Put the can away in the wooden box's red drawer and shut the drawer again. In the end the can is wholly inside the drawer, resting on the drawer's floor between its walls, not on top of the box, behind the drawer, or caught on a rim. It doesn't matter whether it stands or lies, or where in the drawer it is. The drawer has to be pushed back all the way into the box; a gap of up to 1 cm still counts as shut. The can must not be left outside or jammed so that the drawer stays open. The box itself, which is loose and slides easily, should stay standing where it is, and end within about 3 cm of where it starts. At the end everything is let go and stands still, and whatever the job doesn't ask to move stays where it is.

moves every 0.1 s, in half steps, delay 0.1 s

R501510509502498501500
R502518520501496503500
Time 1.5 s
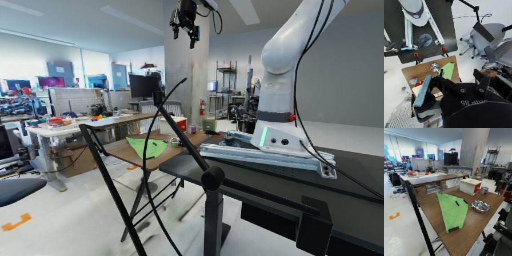C515 R488455434491597476431476432091e599393394

R505536537505490504500
R508550555506486506500
R512562569508484507500
R514568578508482507500
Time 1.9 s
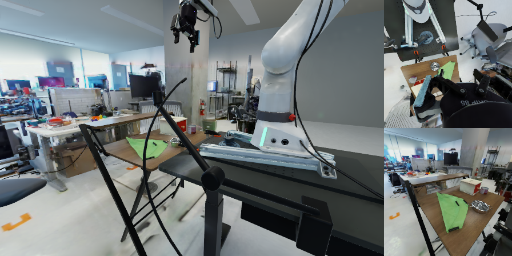C515 R488459437490597476433476430091e599392394

R514562569508482507500
R515562572510482507500
R515562574510480507500
R516566576512480508500
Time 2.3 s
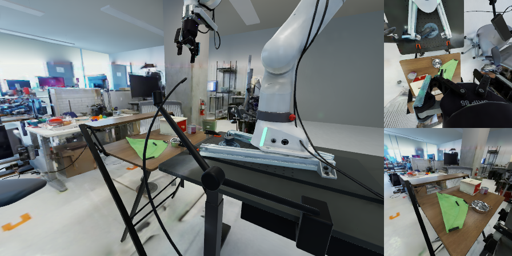C515 R489469448488597478441475423091e597392397

R517568579510480507500
R517570579511480505500
R517570581511480505500
R515570580513478506500
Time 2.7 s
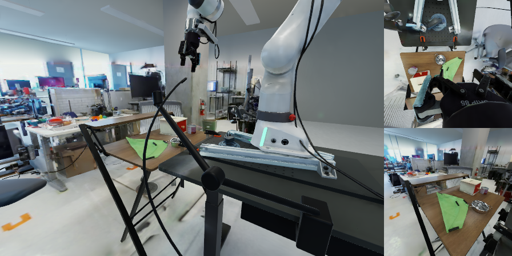C515 R491479458486597481449477418091e595391400

R515570580512478508500
R515570580510478507500
R517570581510480507500
R516570583511480505500
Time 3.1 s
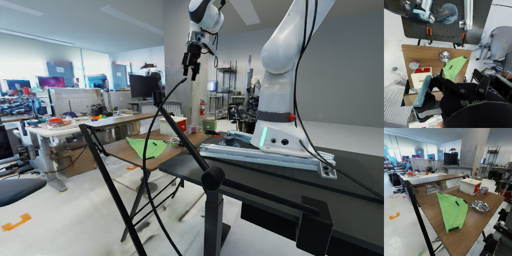C515 R492489467483597484456478413091e591390403

R517570581511480505500
R515572580511478505500
R515572580511478505500
R513570579510478507500
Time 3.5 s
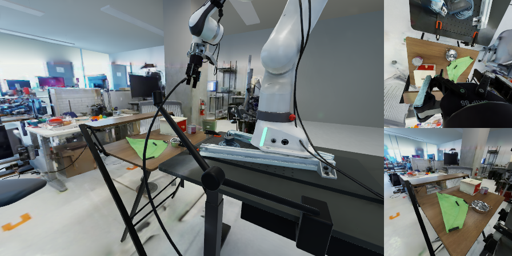C515 R495500480481597487466481408091e584389410

R510570576510480509500
R506568575507480511500
R505568577507480511500
R503568578508480509500
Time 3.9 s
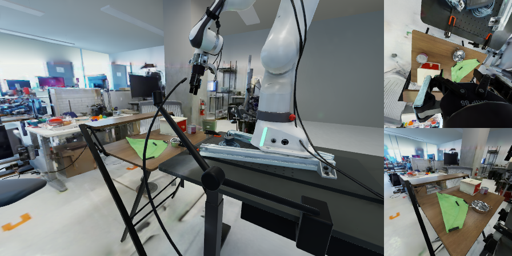C515 R497511490479597490476485404091e577389417

R499568584510480509500
R497568585510480509500
R494548565506486506500
R496548568506486506500
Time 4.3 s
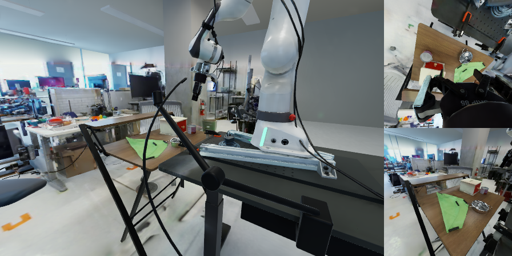C515 R499520498476597491484487402091e569390423

R496550572508484507500
R500558582510482509500
R506566590510480507500
R507570592510480507500
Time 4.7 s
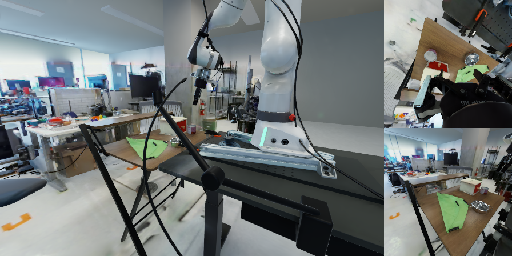C515 R500529507473596492493490401091e559393430

R504572594510480507500
R499570590510482509500
R495564582510482509500
R494556574510484507500
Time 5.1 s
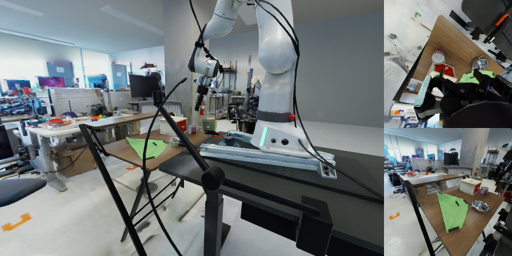C515 R502539518471595493502494400091e551399439

R492538558508488507500
R491530550506490506500
R490524545506492506500
R491520541506494508500
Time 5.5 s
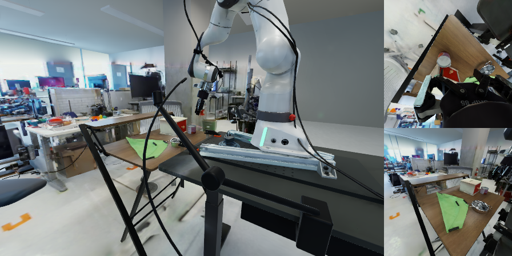C515 R503546524470595494508496400091e546404445

R492518539504494508500
R493516536505494506500
R491510529505496506500
R490510526505496506500
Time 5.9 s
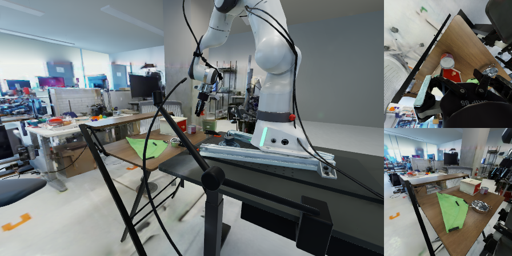C515 R504549527469595494511498401091e545406448

R490510526504496508500
R491510529504496508500
R493508529505496506500
R492506525503498505500
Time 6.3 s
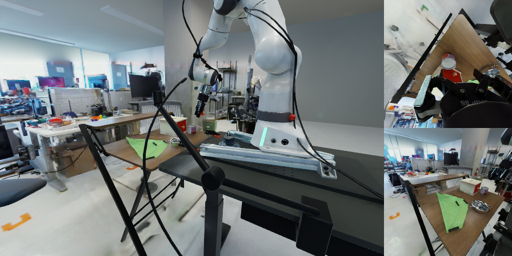C515 R503550529468595495512498401091e544408450

R492502520
R491500516
R489498515
R490498513503498505500
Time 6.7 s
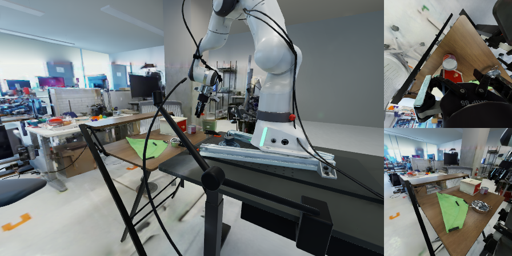C515 R504551530468595495512499401091e544409451

R492498512
R495500509
R499500504
hold
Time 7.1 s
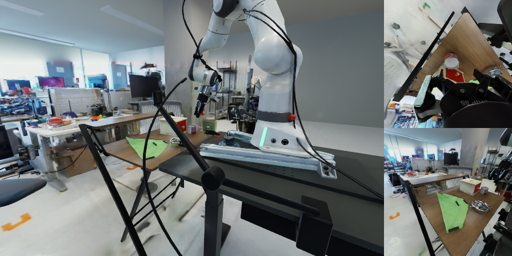C515 R502551532466594496513500401091e544409451

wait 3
R496510501
R491522503
R485542508
R479556512
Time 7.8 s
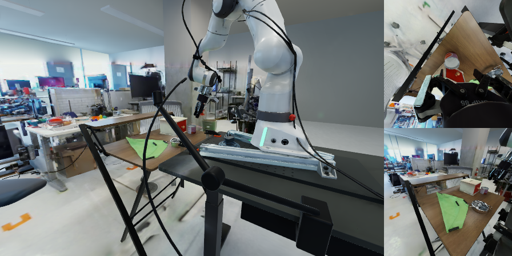C515 R501552531466594495513500401091e543410452

R478568518
R476574522
R476572522
R479566521
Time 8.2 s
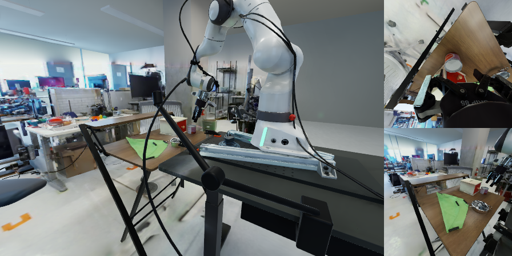C515 R498561532466594494514499401091e540416457

R482556517
R485548514
R488540513
R488534511
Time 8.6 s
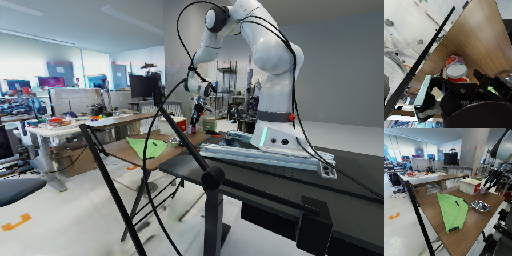C515 R495569533466594494514499401091e537422461

R493522510503500499460
R496512511503500499460
R501504511504502499460
R501500509504502499460
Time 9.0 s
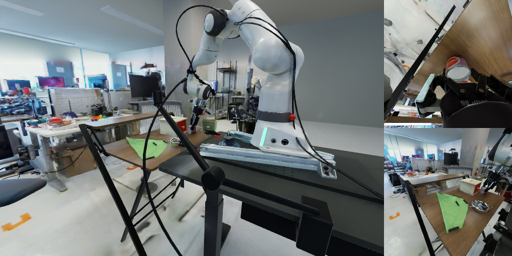C515 R494573533466594494514498401073e536425462

R502500507503500499460
R503500505503500499460
R503500505503500499460
R501500503503500499460
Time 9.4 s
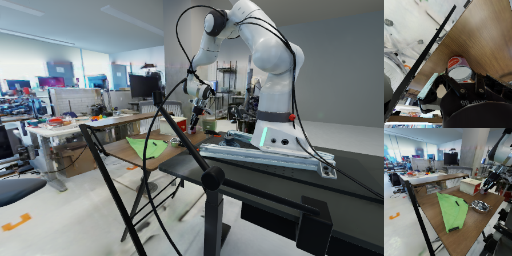C515 R494573534466594495513499401066e536425462

hold
hold
hold
hold
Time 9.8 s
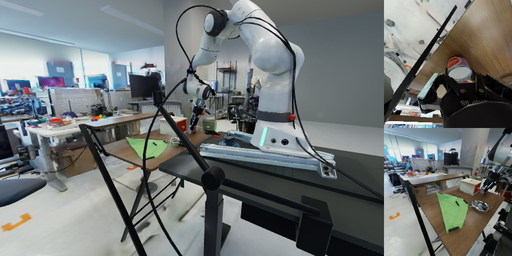C515 R494573534466594496513500401066e536425462

R508490496
R513478493
R519454487
R525432481
R527402475498508499490
R527382468498516499490
R523368461496524499490
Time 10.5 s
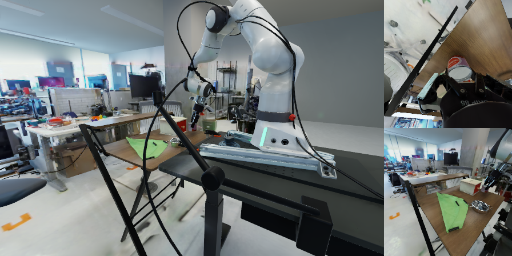C515 R495566535465594498511502401066e538421460

R518364455495528496490
R504370453495530496490
R491378455495532496490
R463412463494536498490
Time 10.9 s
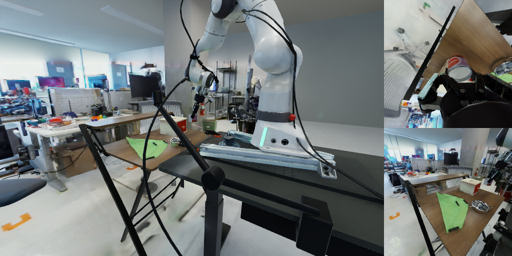C515 R495549534465593503498502400066e542410451

R443444474495540496490
R454474479495532496490
R447494490495534494490
R439500500497538495490
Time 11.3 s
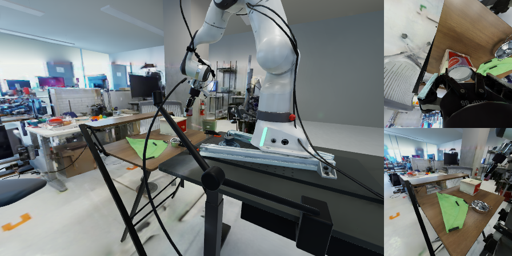C515 R487540532464593507484501401066e543405445

R451502508497534495490
R444504512497532495490
R445506516497532495490
R448504519499530496490
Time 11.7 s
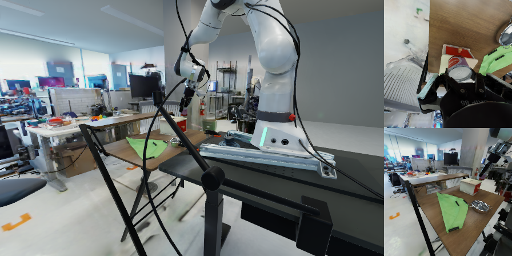C515 R477539531466593512467499406066e538407443

R461504517499522496490
R468510515499518496490
R476514516499516496490
R481516515499514496490
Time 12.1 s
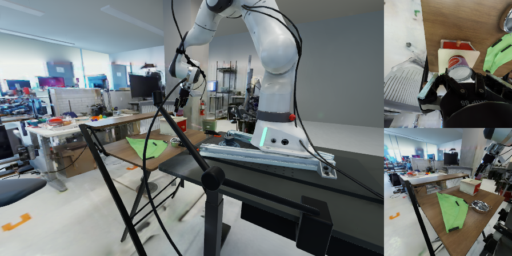C515 R470540532467593514458499409066e534410443

R481516513499512496490
R484514512499512496490
R486514510501508496490
R491514510501506496490
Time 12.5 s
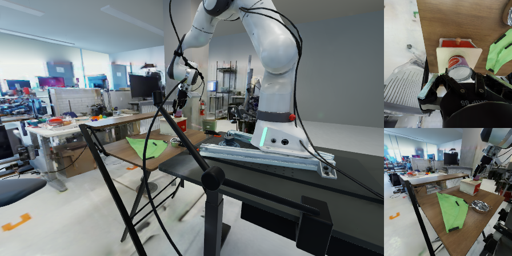C515 R468543533468593515454499411066e531412443

R491516510501506496490
R491512508499506496490
R492506506
R492502504
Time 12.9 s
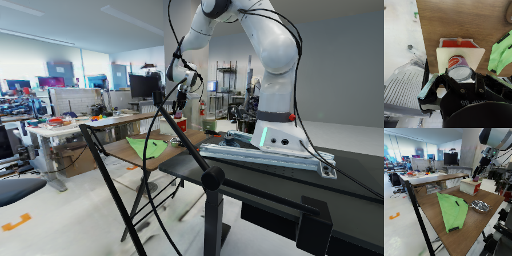C515 R467545534469594516453500412066e530414444

R495498503
R497498503
R497498503
hold
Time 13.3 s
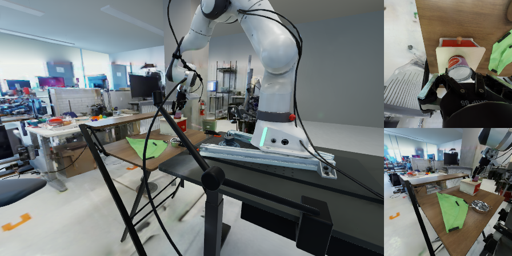C515 R467545535469594516452500412066e529414444

hold
hold
hold
hold
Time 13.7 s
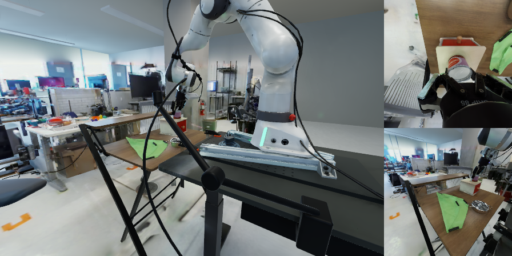C515 R466545535471594517451501413066e528415443

hold
hold
hold
hold
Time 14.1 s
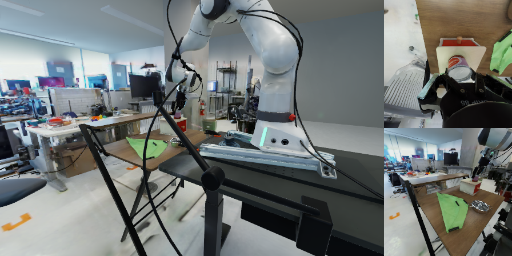C515 R467545535471594517451500413066e528415443

hold
hold
hold
R503498499499500502526
R503498499499500502526
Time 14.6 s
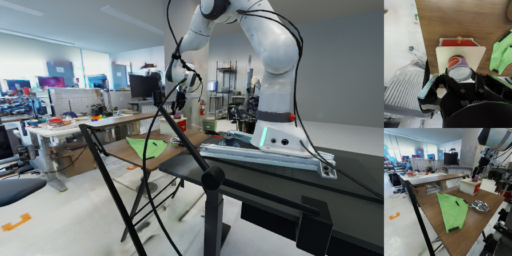C515 R467545535471594516451500413066e528415444

R503498499499500502526
R503498499499500502518
R501498498499500502509
hold
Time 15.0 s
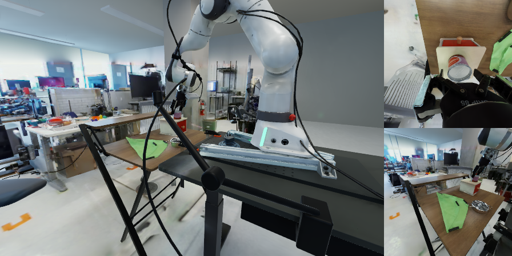C515 R467545535471594517451500413091e528415444

R499498497
R497498495
R497498495
R499498497
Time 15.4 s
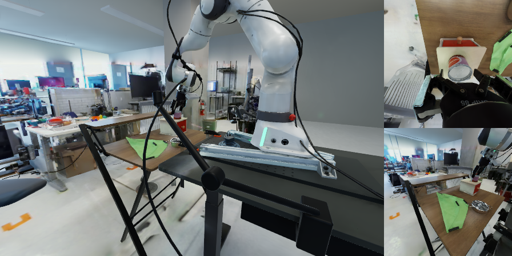C515 R467546535471594516451500413091e528415444

R499496497
hold
R511496493
R521496486
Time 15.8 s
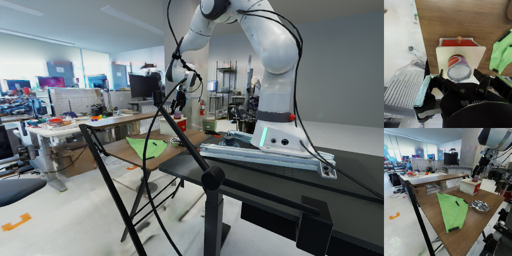C515 R467545535470594516451500413091e528415444

R542496473
R557494463
R575494454503502499500
R584492446
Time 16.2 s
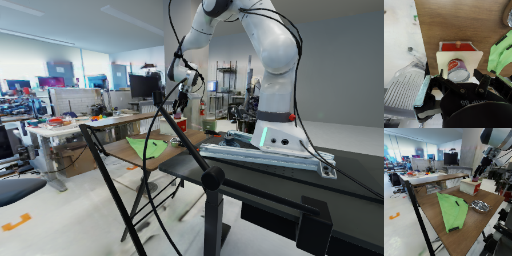C515 R471545532470594515451498413091e531412443

R568492456
R562502456508504496484
R554510462510504495484
R551518464513502493486
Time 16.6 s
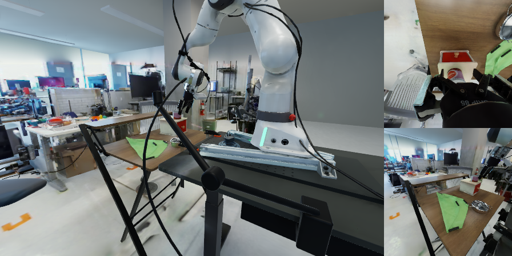C515 R479545527470594516451499413089e536408441

R540516473510502495500
R534516479511502493480
R529514486511502493481
R526514489513502493484
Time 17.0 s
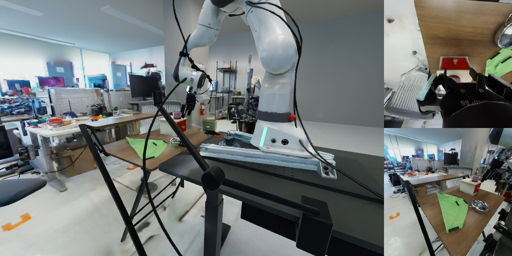C515 R484548522472594519450503413072e537407440

R524514491510500495494
R521514492510500495500
R522516496510502495491
R521516498511502493491
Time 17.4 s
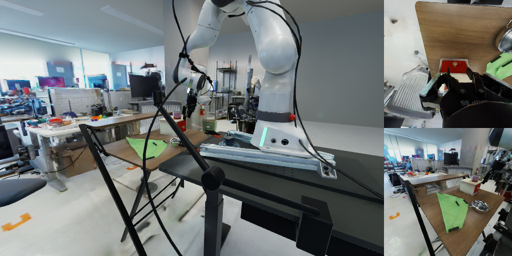C515 R486550520474594523450507414054e537407441

R521518498511502493494
R518516502508502494500
R516516503506502494500
R515514507504502495500
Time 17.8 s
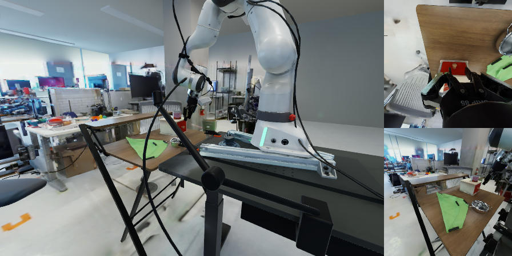C515 R488551518474593525450510414047e537407441

R514512509506502495500
R512512508506502495500
R512512508504502495500
R508510507
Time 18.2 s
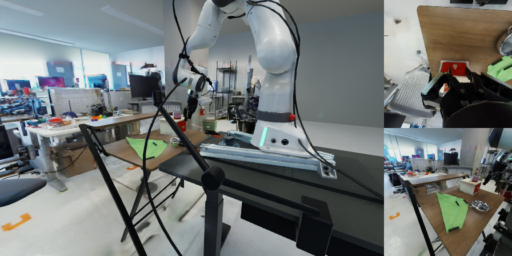C515 R488551518475593526450511414047e537407442

R505508506
R502502507
R498500506
R495498503
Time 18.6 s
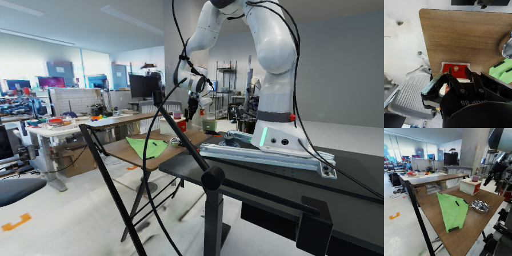C515 R490553519477593527450512414047e536408442

R495498503
R495498503
R497500503
hold
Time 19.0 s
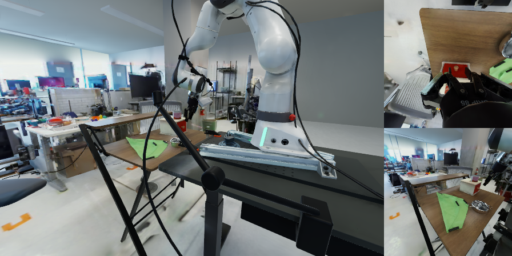C515 R489552519477593527450513414047e536408442

hold
hold
hold
hold
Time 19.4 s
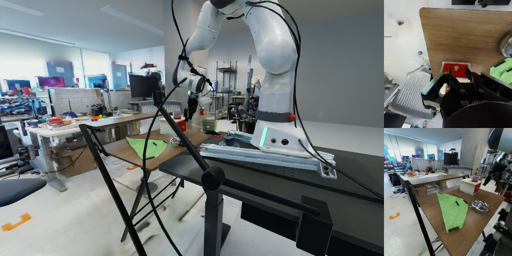C515 R489553519477593527450513415047e536408442

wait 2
R495510503
R490520505
R482540511
R474554515
R473564521
R471568525
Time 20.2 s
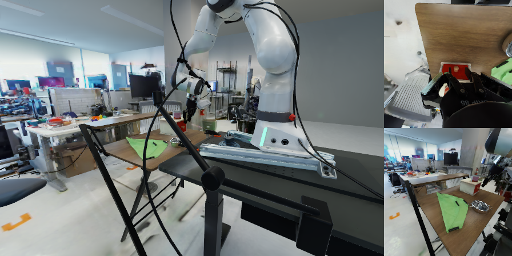C515 R487556520477594527450512414047e534411445

R474560521
R477550520
R480538517
R481530513
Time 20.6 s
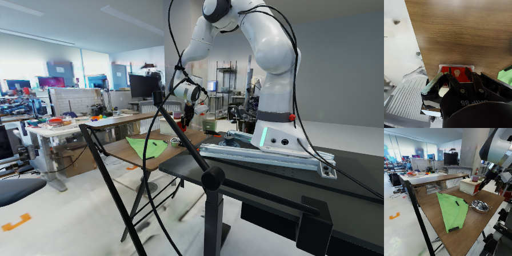C515 R484566523478594526449512415047e530419451

R487516508504498501460
R492508506504498501460
R495502503502498501460
R497498501501498503467
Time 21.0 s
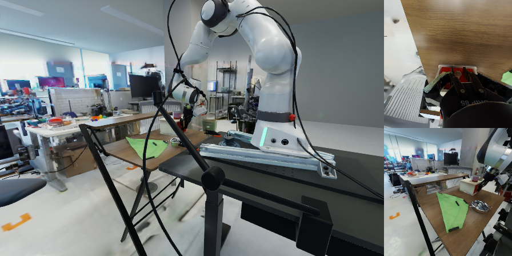C515 R482569524478594527450513415029e529422454

R500496500501498503477e506500506
R500498500501498503480
R498498499502498501480
R497498501500498500480
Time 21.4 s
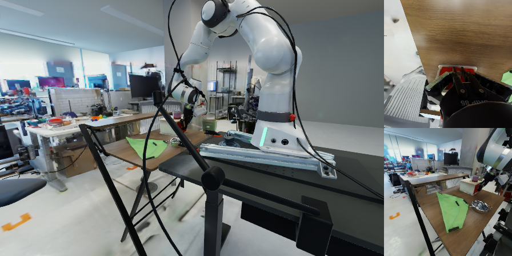C515 R482569524477593527450513415021e529423454

R496498501
R498498499e504498501
R498498499e504498501
hold
R509496492
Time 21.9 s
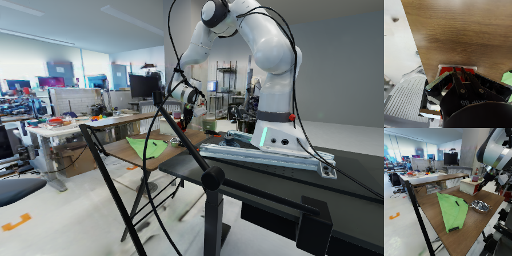C515 R482569524477593527450513414021e530423455

R521494486
R539492475
R557490465
R574492456
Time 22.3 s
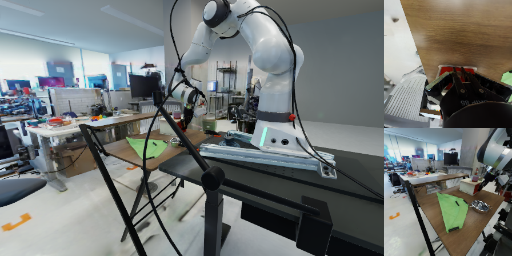C515 R482569524476593528450513414021e531423457

R584492451e623488568
R584494451
R574496456
R562496461
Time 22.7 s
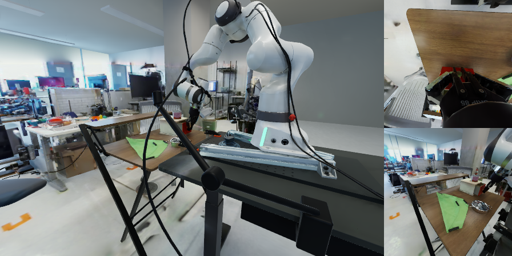C515 R492569518476593527449512415021e547422466

R551496465e546486506
R539496468e530484499
R531496468
R533494466
